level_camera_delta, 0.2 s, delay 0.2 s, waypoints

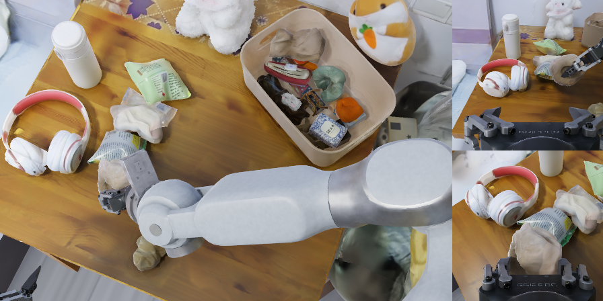R -199 1053 324, -40 82 41, 85 17 50, 64. L -355 968 173, 24 58 78, 96 0 -29, 102. Camera 1156, 0 94 35, 100 0 0

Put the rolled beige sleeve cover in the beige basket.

R570465525499490486460 L500500500500500500501
